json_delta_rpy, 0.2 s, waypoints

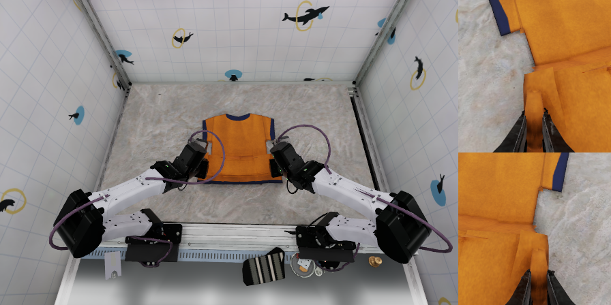R 258 -146 112, 65 14 -74, 21 -98 0, 11. L 250 143 112, 64 -18 -75, -27 -96 0, 11. Camera -184 -4 949, 49 4 -87, 3 -100 -3

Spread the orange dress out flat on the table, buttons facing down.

{"right": {"position": {"x": 19.2, "y": 8.1, "z": 13.7}, "rotation": {"roll": 3.0, "pitch": -13.0, "yaw": 0.6}, "grip": 0.00}, "left": {"position": {"x": 18.9, "y": -4.9, "z": 8.7}, "rotation": {"roll": -3.2, "pitch": -12.6, "yaw": -1.2}, "grip": 0.00}}
